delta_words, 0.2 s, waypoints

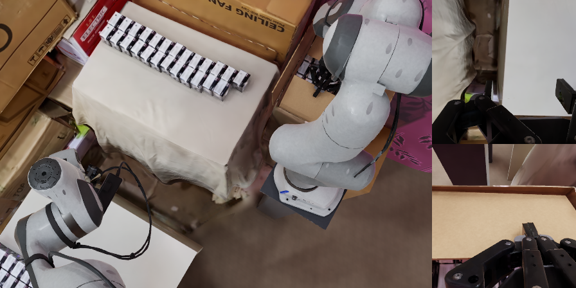R 325 1312 450, -34 81 -48, -86 -6 51, 0. L -347 1186 110, -1 100 -3, -44 -4 -90, 73. Camera 1362, 0 98 21, 100 0 0

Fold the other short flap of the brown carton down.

R right 5 down 10 away 5 tipaway 0 open 1 L up 1 near 1 tipaway 0 close 1
